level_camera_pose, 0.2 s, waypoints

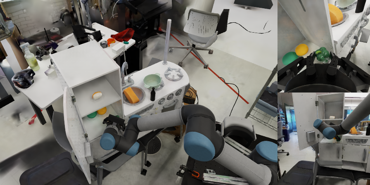R -137 1077 758, 5 54 84, 93 28 -24, 49. Camera 1312, 0 74 68, 100 0 0
R466769440505554584593528476049

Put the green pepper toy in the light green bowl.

R466767438500553585595526484009
